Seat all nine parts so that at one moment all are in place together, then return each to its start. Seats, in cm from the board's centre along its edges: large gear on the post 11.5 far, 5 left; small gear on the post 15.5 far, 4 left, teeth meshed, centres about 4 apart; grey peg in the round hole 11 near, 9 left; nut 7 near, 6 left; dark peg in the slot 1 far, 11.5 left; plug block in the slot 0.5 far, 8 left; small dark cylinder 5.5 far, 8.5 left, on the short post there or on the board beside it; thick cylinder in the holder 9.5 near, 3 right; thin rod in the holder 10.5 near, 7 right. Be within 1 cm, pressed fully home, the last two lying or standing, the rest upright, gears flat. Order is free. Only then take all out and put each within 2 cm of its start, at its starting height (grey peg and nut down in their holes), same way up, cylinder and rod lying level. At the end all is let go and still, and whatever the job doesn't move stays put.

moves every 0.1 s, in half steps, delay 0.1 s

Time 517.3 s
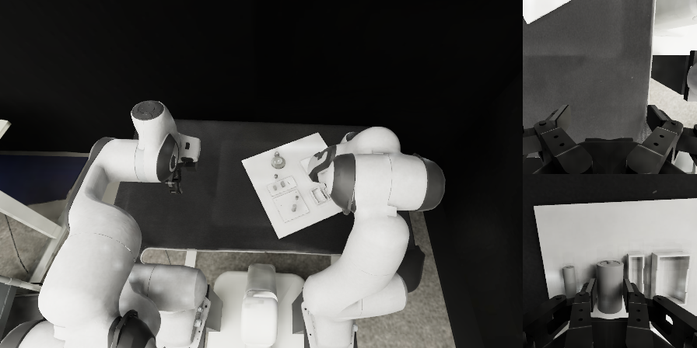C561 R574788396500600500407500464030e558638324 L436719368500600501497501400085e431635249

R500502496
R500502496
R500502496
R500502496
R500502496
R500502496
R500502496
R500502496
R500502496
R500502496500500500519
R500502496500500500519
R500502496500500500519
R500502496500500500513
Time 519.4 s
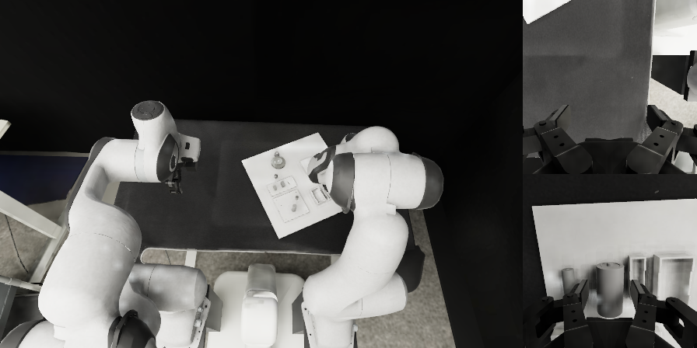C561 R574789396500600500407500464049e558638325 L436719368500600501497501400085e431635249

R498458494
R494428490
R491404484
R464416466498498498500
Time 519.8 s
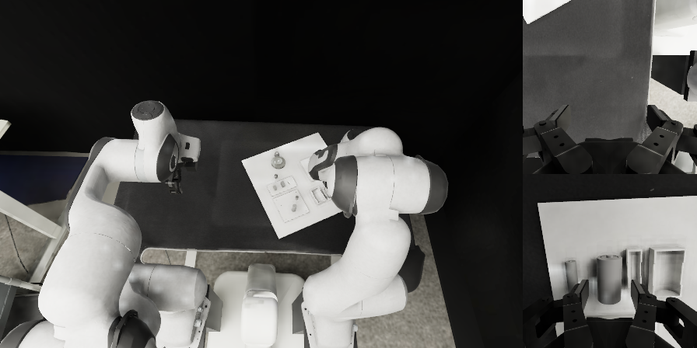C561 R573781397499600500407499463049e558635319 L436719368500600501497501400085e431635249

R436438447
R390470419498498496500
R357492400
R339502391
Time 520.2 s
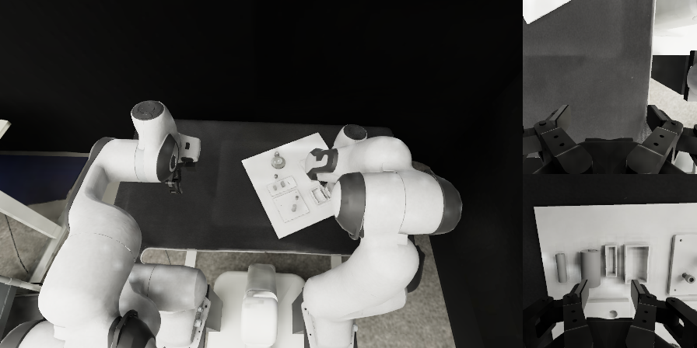C561 R561773390498600500408498462049e557630308 L436719368500600501497501400085e431635249

R335504393500498496500
R358500408
R382498421502498496500
R428496447
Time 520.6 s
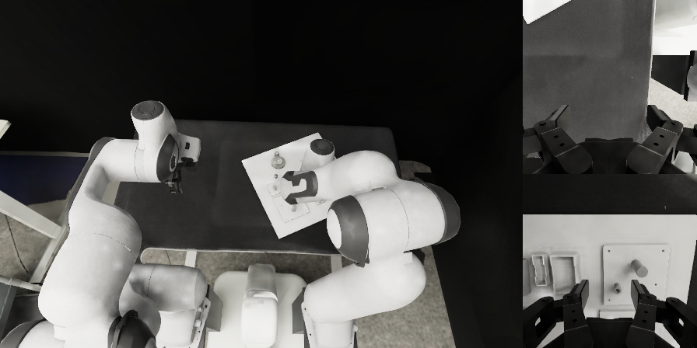C561 R534774375498600499409498459049e553628299 L436719368500600501497501400085e431635249

R463498470
R491506488
R504516496
R506542498
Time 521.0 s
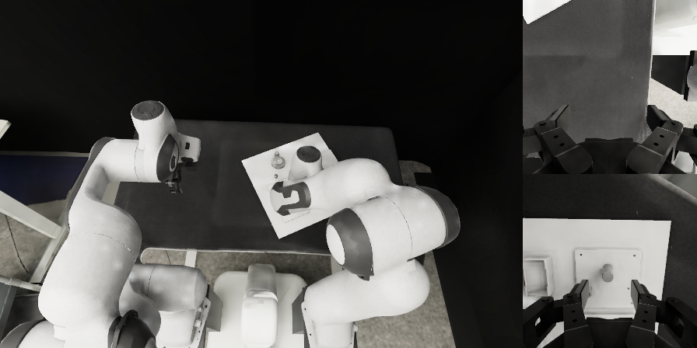C561 R531774372498600499409498458049e552627298 L436719368500600501497501400085e431635249

R506564498
R504572498
R504572500
R502558502
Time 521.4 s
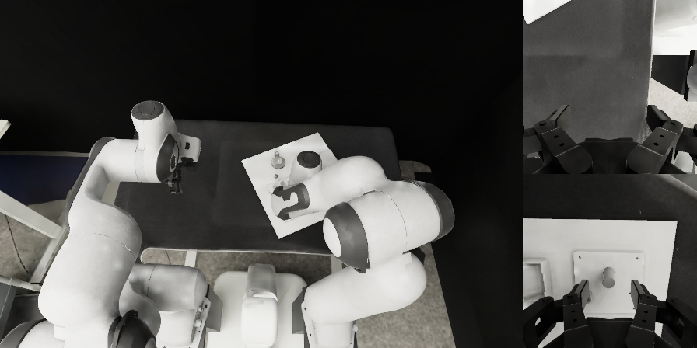C561 R531780372498600501409499459049e551628302 L436719368500600501497501400085e431635249

R500542504
R498528508
R496518510
R497516512
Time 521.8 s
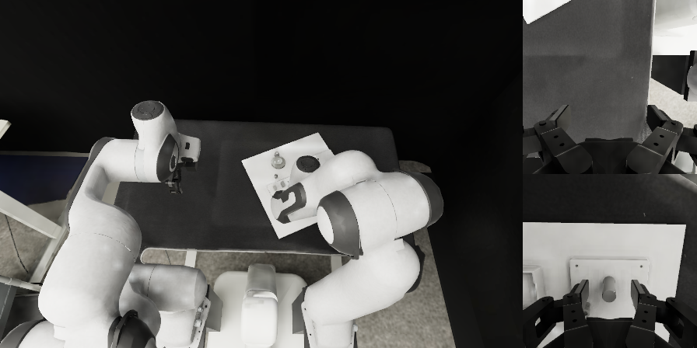C561 R532783371499600500409499459049e550630306 L436719368500600501497501400085e431635249

R497516512
R496516510
R496518510
R496520510
R496520510
R496520510
R496516510
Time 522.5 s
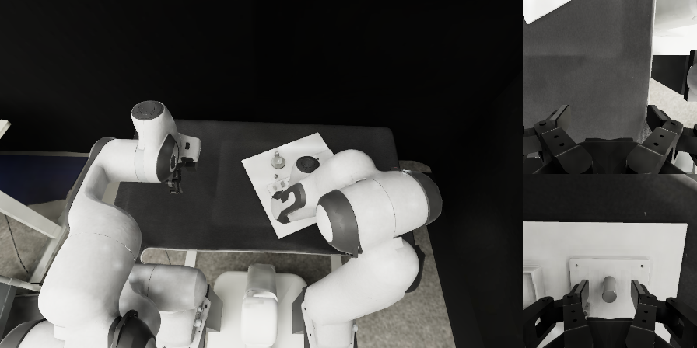C561 R532784371499600500409499459049e549630307 L436719368500600501497501400085e431635249

R496514510
R496514508
R496512508
R496512508
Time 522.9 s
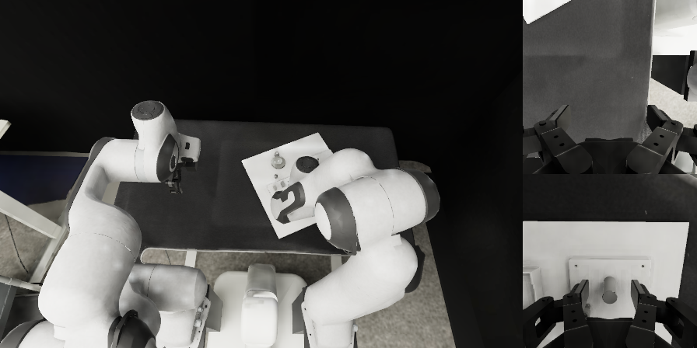C561 R532785371499600500409499460049e549631309 L436719368500600501497501400085e431635249

R496510506
R496508506
R498508504
R498506502
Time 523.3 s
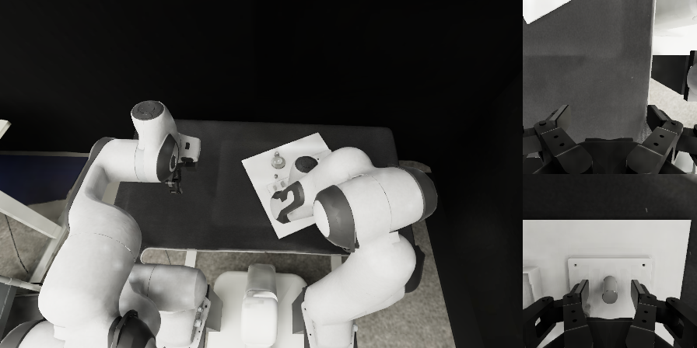C561 R531786372500600500408500460049e548631310 L436719368500600501497501400085e431635249

hold
hold
hold
R502496500
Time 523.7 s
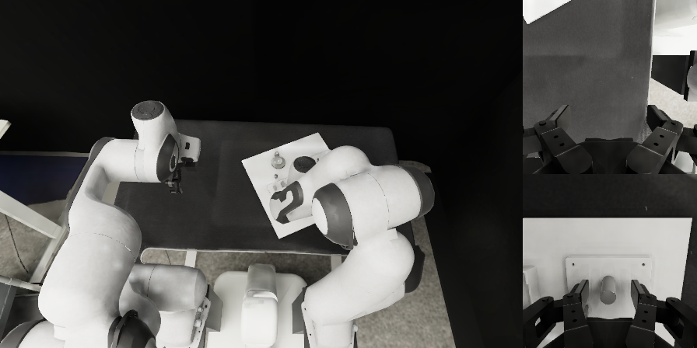C561 R531787372500600499408500460049e548632311 L436719368500600501497501400085e431635249

R502496500
hold
hold
hold
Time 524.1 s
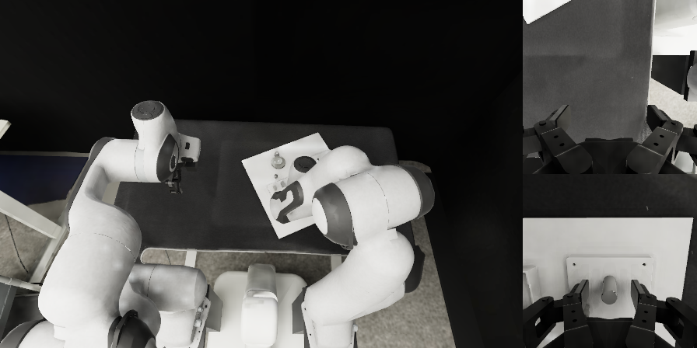C561 R531787372500600500408500460049e548631311 L436719368500600501497501400085e431635249

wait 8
R502498500500498500460
R502498498500498500460
R502500498500498500460
R502500498500500500469
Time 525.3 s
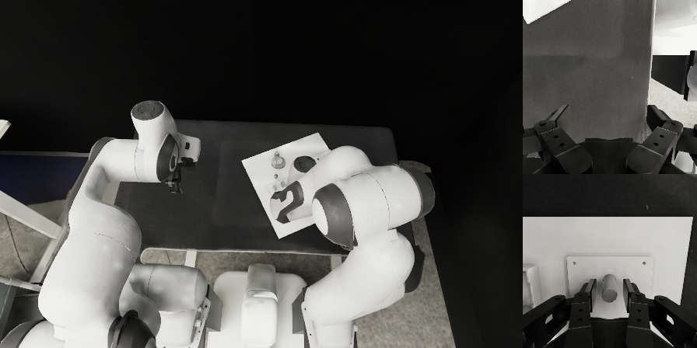C561 R531786372500600500408500460016e548631311 L436719368500600501497501400085e431635249

R502500498500500500484
R502500496500500500485
R502500496500500500485
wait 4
R500482498
R500464498
R502430500
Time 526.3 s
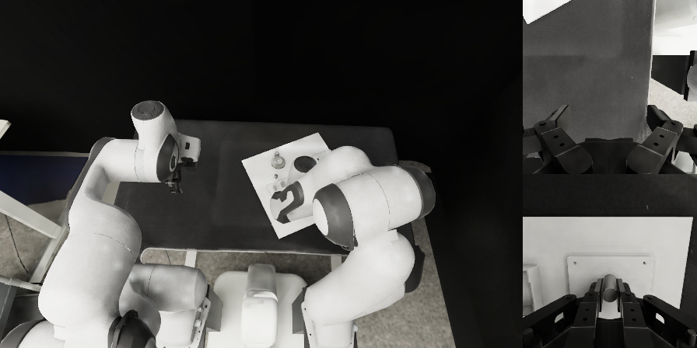C561 R531786372500600500409500460015e549630308 L436719368500600501497501400085e431635249

R504402504
R519410529
R534428555
R558460593
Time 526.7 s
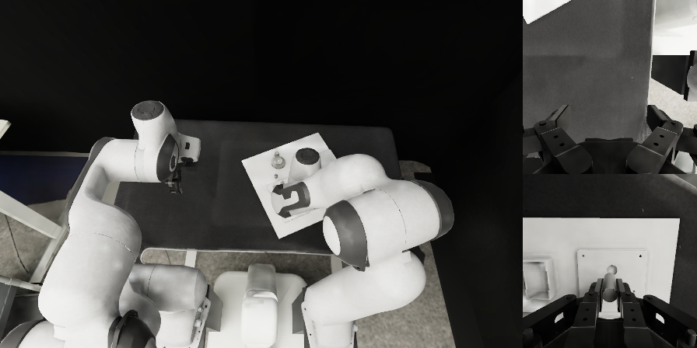C561 R533773375500600501408500460015e552628300 L436719368500600501497501400085e431635249

R576488625
R589506650
R591520662494496498490
R585548662494496498490
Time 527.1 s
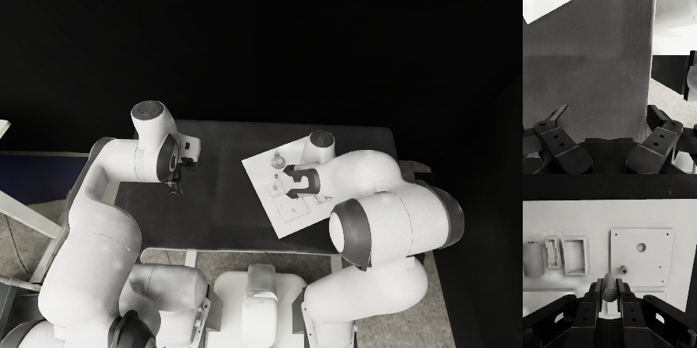C561 R545768390500600503408501461015e554629303 L436719368500600501497501400085e431635249

R577570659492496498490
R554580630492498500490
R535582603492498502490
R513568567494498504490
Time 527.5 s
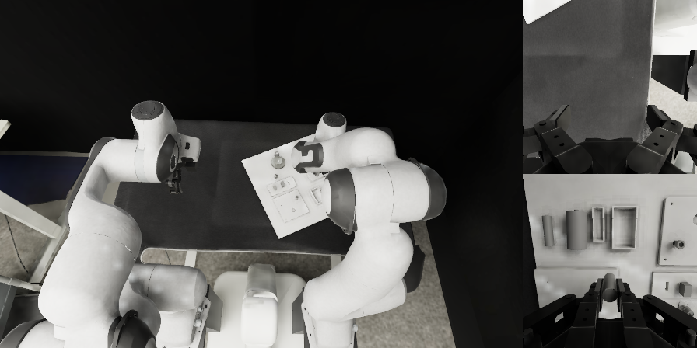C561 R557775409503600501408503460015e553635319 L436719368500600501497501400085e431635249

R500552544496498504490
R491536528498500506490
R489526523498500506490
R489524521500500506490
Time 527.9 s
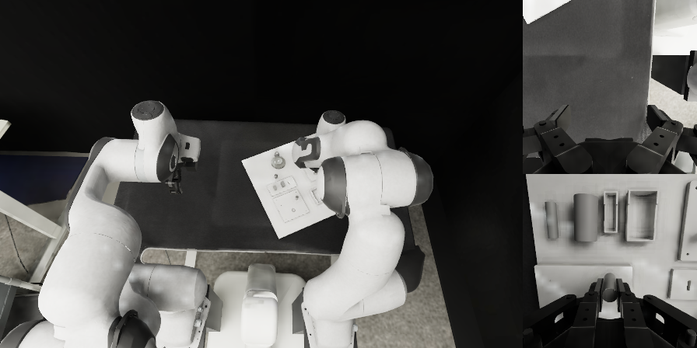C561 R558779411503600500408503460015e553638325 L436719368500600501497501400085e431635249

R489524521500498506490
R489526519500498506490
R489528519500498506490
R489528521
R489530521
R489530521
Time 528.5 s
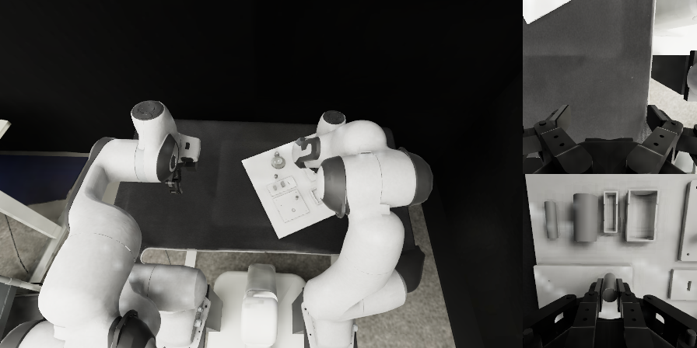C561 R558779411503600500409502460015e553638325 L436719368500600501497501400085e431635249

R489528521
R489528521
R489526521
R489526521
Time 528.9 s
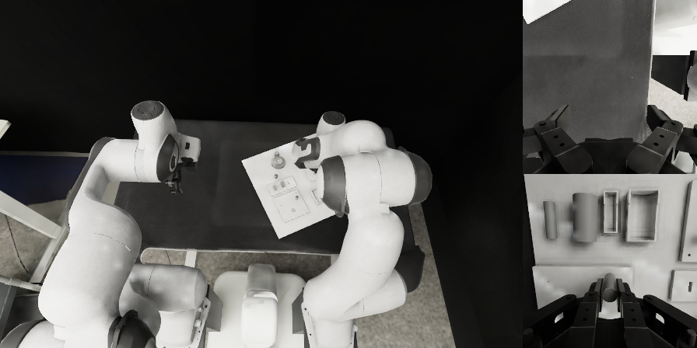C561 R557780411502600500409502459015e553639326 L436719368500600501497501400085e431635249

R491526518
R497520514
R500512510
R500504506
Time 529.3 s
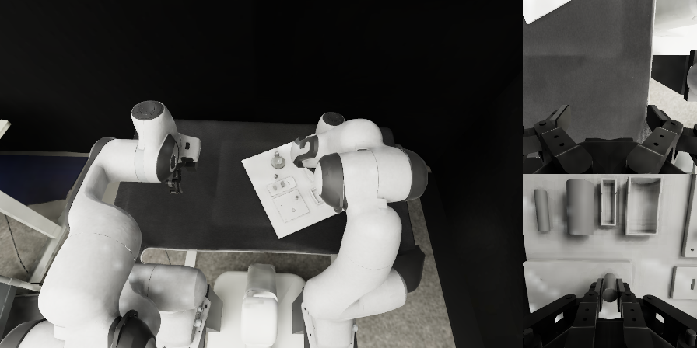C561 R556783413501600500409501459015e553641329 L436719368500600501497501400085e431635249

hold
R500502500
hold
hold
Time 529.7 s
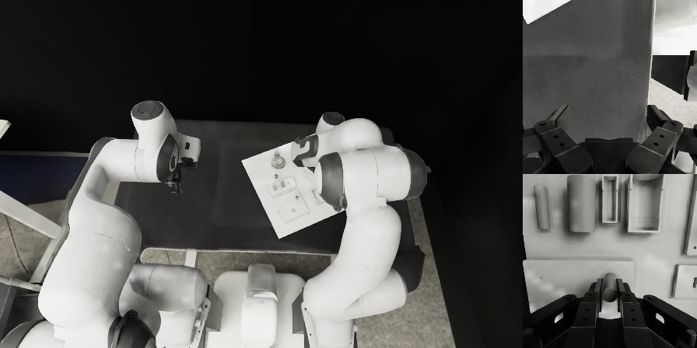C561 R556783414500600500409500459015e553641330 L436719368500600501497501400085e431635249

hold
R500502500
R500502500
R500504500
R500504500
R500504500
R500506500
R500506500
R500506500
R500506500
R500506500
R500506500
R500506498
R500504498
R500504498
R498504502
R496504504502500502490
R496504506
R496504506
R496498504
R496492504
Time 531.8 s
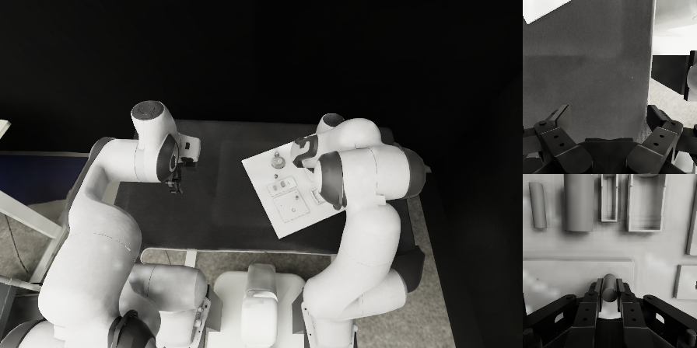C561 R556786414500600501409500459015e553642331 L436719368500600501497501400085e431635249

R496488504
R496488504
R496488504
R496488504
R496488504
R496488504
R498494502
R500502502
R500506502
R500508502
R500510502
R500512502
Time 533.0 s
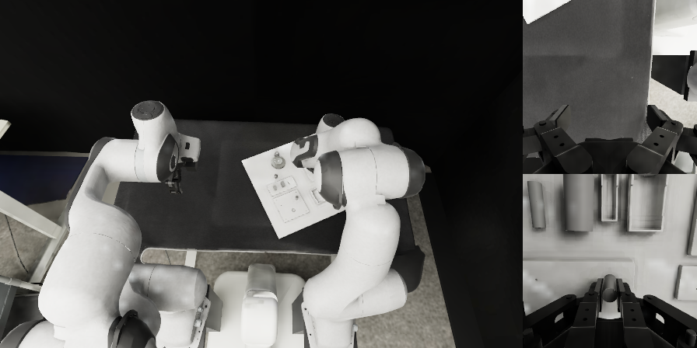C561 R556786414499600501409499459015e553642331 L436719368500600501497501400085e431635249

R500514502
R500516502
R500516502
R500516502
R500516502
R500516502
R500516502
R500516502
R500512502
R500508502
R500508502
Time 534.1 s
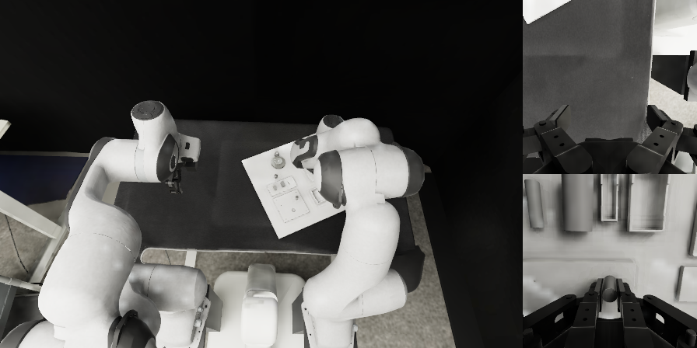C561 R556787414499600501409499459015e553643332 L436719368500600501497501400085e431635249

R500504500
R500500500
R500500500502500500533
R500500500502500500533
R500500500502500500533
R502502494498500498523
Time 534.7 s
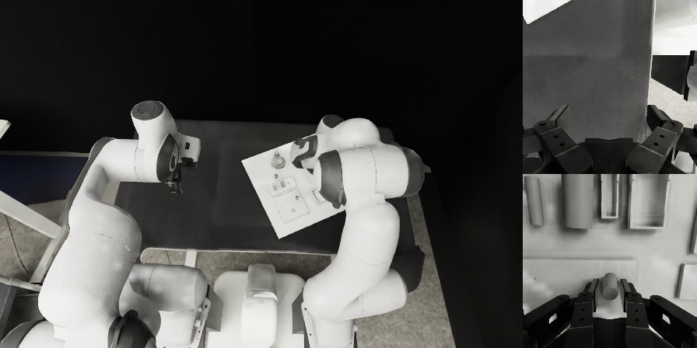C561 R555786415499600503409500459039e553643332 L436719368500600501497501400085e431635249

R507504488496502498510
R509504488
R510502490
R508500490
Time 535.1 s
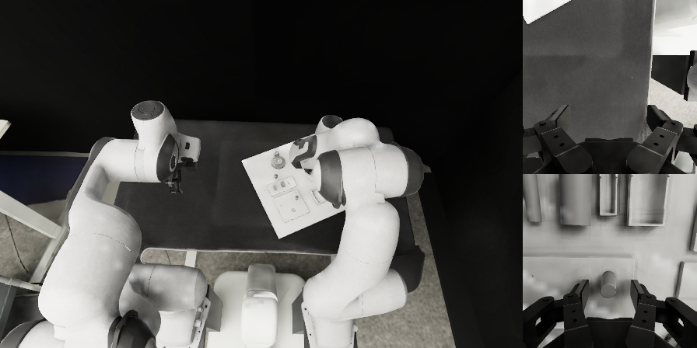C561 R556787415499600502409500459048e553643332 L436719368500600501497501400085e431635249

R506498492
R502496494
R500496496
R498496498
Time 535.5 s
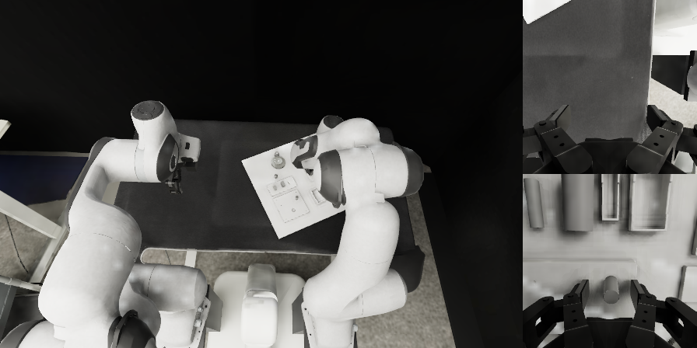C561 R557787414499600501409500460048e553643332 L436719368500600501497501400085e431635249

R498476498
R498458498
R498424498
R498396500
R491406488502500500494
